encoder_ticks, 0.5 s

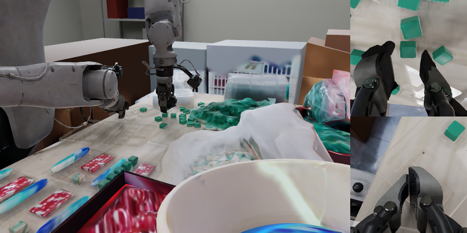R joints -66 -86 21 -77 -81 -36 25, 169 236 30, -17 80 -57, 98 21 0, 0. L joints 160 53 -110 -102 -60 22 -10, 309 301 32, 1 0 -100, 9 -100 0, 26. Camera 627 -610 352, -28 90 -34, 96 30 -1
1301,1074,2285,1167,1132,1642,2330,0,3872,2653,796,884,1362,2298,1935,26

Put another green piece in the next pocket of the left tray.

1301,1074,2285,1167,1132,1642,2330,0,3894,2685,811,907,1342,2272,1952,26
